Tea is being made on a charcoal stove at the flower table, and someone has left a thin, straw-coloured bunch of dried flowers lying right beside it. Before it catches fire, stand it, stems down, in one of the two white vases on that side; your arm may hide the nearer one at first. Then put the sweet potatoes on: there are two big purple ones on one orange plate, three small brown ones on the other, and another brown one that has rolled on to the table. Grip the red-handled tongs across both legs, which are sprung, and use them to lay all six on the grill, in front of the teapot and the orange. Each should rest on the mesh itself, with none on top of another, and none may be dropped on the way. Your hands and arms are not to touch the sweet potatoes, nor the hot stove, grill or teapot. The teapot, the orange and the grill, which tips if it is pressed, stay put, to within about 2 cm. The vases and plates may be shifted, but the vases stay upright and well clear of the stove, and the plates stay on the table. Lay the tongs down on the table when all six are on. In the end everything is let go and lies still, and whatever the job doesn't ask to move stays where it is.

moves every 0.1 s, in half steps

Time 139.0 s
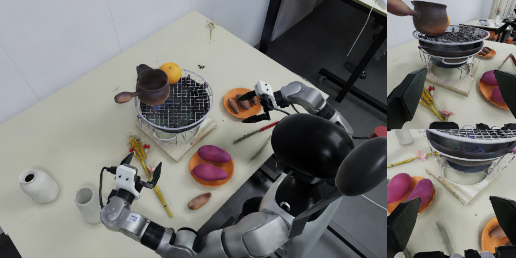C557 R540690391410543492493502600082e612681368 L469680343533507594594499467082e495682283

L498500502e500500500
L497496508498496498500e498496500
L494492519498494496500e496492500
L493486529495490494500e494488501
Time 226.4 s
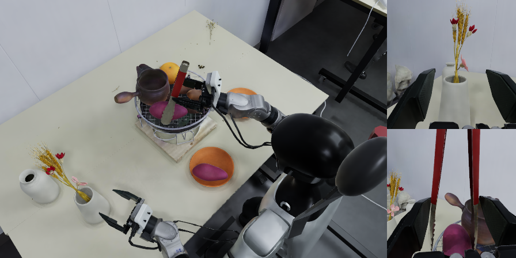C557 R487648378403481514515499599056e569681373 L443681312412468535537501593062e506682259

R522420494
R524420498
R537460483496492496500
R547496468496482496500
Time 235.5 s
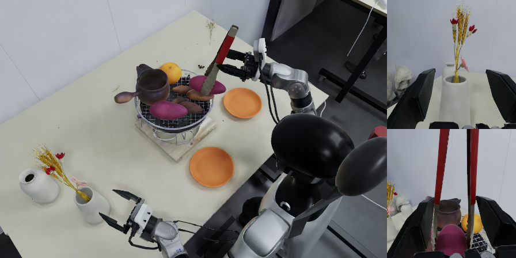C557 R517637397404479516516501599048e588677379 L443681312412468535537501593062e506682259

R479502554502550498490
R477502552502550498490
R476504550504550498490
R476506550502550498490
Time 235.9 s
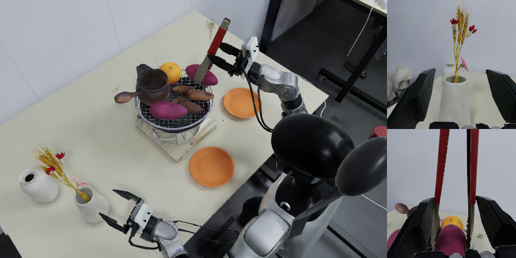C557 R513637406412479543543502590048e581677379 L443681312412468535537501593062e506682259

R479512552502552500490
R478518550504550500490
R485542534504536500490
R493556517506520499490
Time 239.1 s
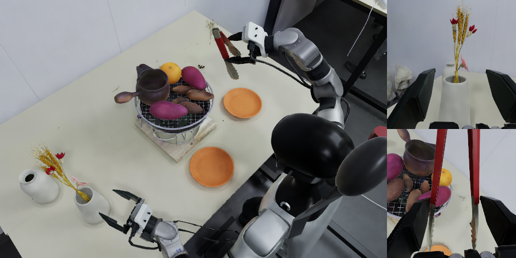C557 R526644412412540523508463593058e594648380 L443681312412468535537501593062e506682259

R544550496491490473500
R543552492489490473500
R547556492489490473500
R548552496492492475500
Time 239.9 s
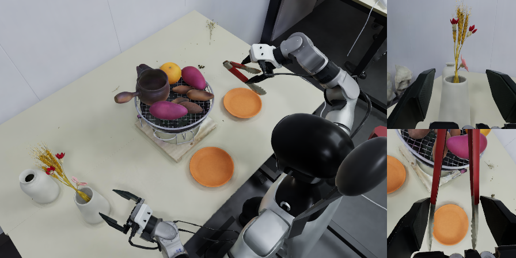C557 R541664407430571507482473595058e603647378 L443681312412468535537501593062e506682259

R541560486495492470500
R537554489496494474500
R531556489497494472500
R531562487499494470500
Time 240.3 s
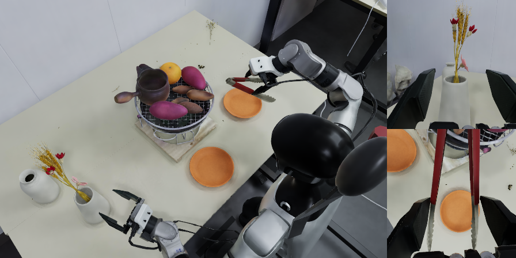C557 R546673405441581502473478594058e605648377 L443681312412468535537501593062e506682259

R527556489499496472500
R527560486499496472500
R525564486503498470500
R521560486502498474500
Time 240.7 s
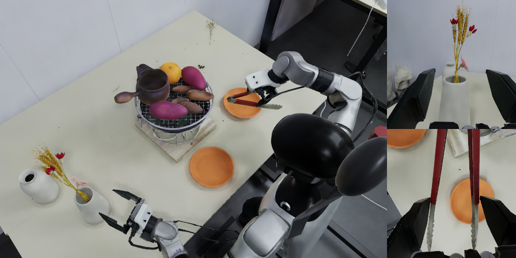C557 R551685400460592499462485591058e605649377 L443681312412468535537501593062e506682259

R519560488503498472500
R521566488503496470500
R519560490503498472500
R523562488503498470500
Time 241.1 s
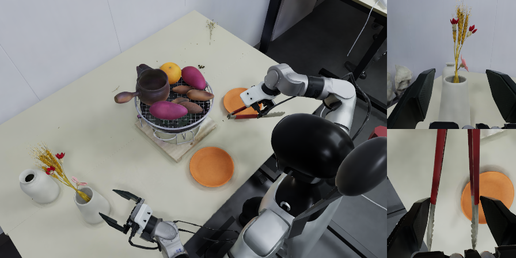C557 R553695397475597499455490589058e602651379 L443681312412468535537501593062e506682259

R523560490503498472500
R521558490503498472500
R516536497502502482500
R512530499503502486500
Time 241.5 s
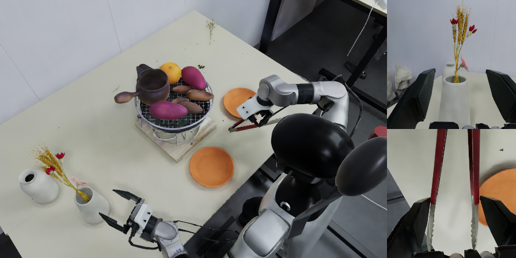C557 R556705394491600499450496587058e599655380 L443681312412468535537501593062e506682259

R510526501503502488500
R510526497503500488500
R510522499503502488500
R508518501503504492500
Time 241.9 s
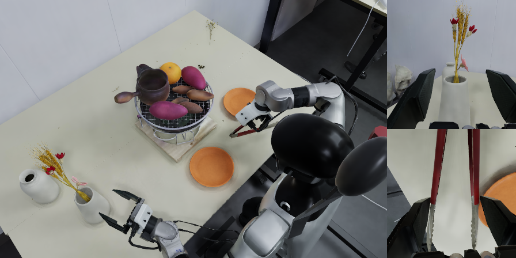C557 R557710392499600500448499585058e596656381 L443681312412468535537501593062e506682259

R506516503501504492500
R506514503503504494500
R506516503501504492500
R506514503503504494500
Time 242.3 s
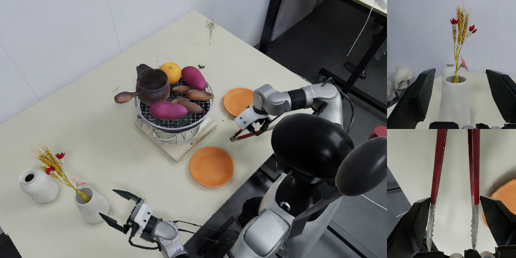C557 R558712392503600501447501585058e595658381 L443681312412468535537501593062e506682259

R505510506
R503502508e498492500
R503500506e498490500
hold
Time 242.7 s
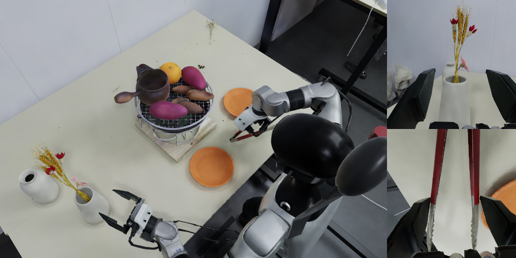C557 R558713392505600502446501584058e594657382 L443681312412468535537501593062e506682259

R506502503498506498500
R502500504
R502500504
hold
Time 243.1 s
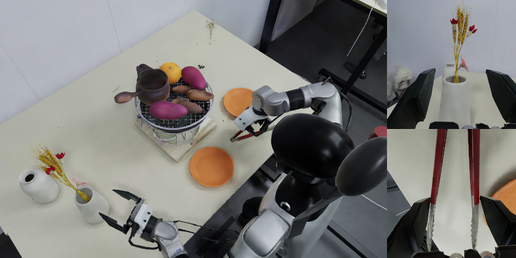C557 R559713392506600502448501585058e594657382 L443681312412468535537501593062e506682259

hold
hold
hold
R500510502
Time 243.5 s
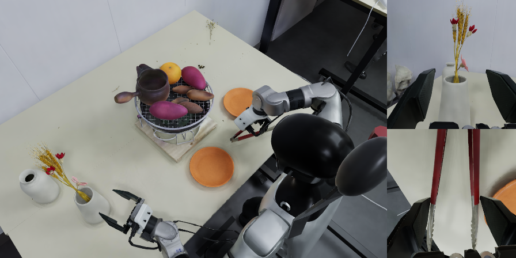C557 R559713392506600501448502585058e594657382 L443681312412468535537501593062e506682259

R500522502
R500538500
R496546498
R496542500
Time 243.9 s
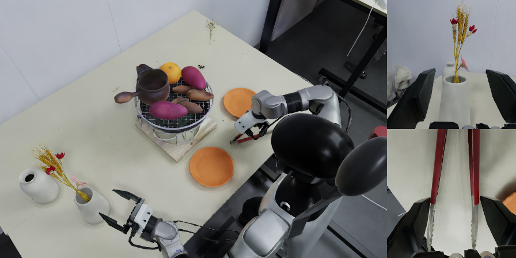C557 R559720392506600501449502586058e593660382 L443681312412468535537501593062e506682259

R496534500
R496522500
R496514498
R496506498500498500524
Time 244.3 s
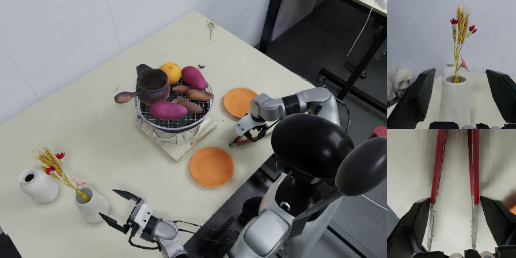C557 R559723392506600502449502586058e593663382 L443681312412468535537501593062e506682259

R496504496500498500524
R498504496500498500514
R498502498
hold
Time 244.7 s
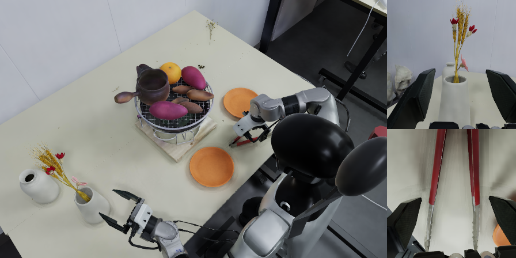C557 R559724392506600502449501586080e593662382 L443681312412468535537501593062e506682259

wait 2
R500488500
R500476500
R502450500498502504500
R506434499497504506500
R504412496489508515500
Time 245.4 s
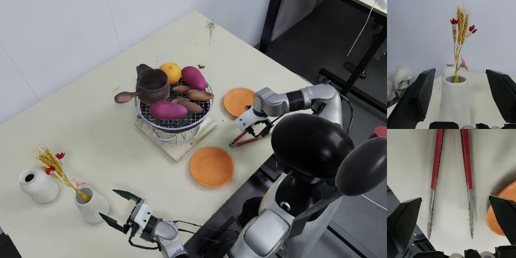C557 R559715393503600502450500587080e595658381 L443681312412468535537501593062e506682259

R501398492484508524500
R499430492488506517500
R495468490491500511500
R493494491496498502500
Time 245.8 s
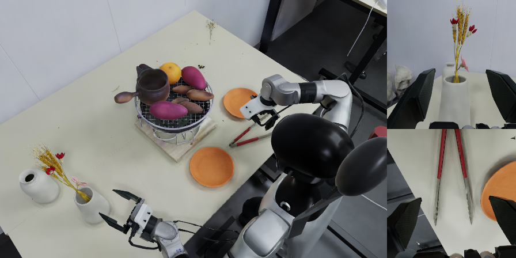C557 R560705393495600496453501588080e600653380 L443681312412468535537501593062e506682259

R497496494
hold
hold
hold
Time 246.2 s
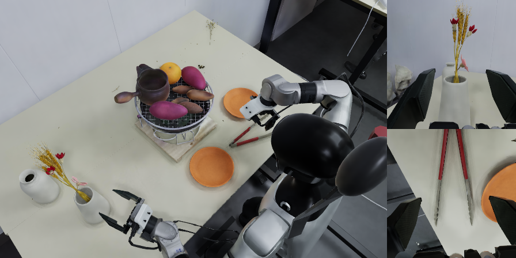C557 R560704392495600496453501588080e600652380 L443681312412468535537501593062e506682259

hold
hold
hold
hold
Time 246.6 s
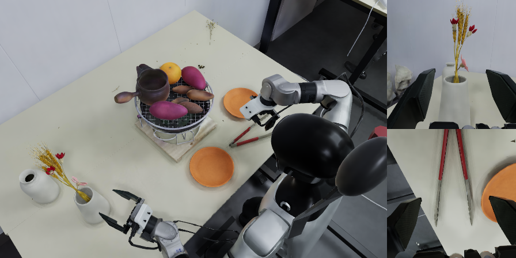C557 R560704392495600496453501588080e600652380 L443681312412468535537501593062e506682259

hold
hold
hold
hold
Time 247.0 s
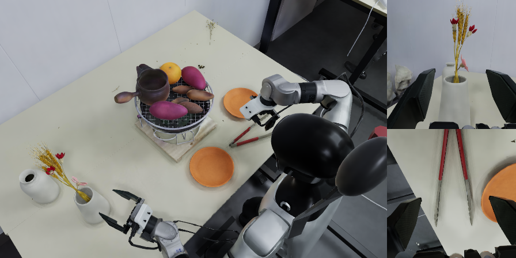C557 R560704392495600496453501588080e600652380 L443681312412468535537501593062e506682259

hold
hold
hold
hold
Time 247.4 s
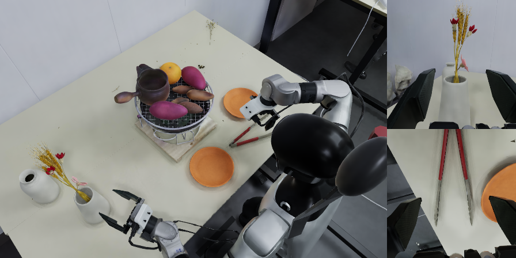C557 R560704392495600496453501588080e600652380 L443681312412468535537501593062e506682259

done
